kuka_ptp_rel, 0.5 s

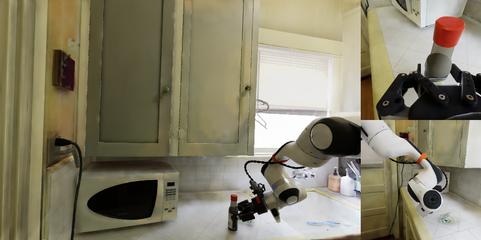R joints -30 35 -1 -107 82 119 43, 658 -187 72, 63 62 -47, 70 -71 0, 65. Camera 89 516 529, 84 -55 0, -54 -84 5

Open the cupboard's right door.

PTP_REL {A1 -0.80, A2 -0.87, A3 -0.12, A4 -0.68, A5 -0.77, A6 -0.68, A7 0.12}
GRIP(64.2)
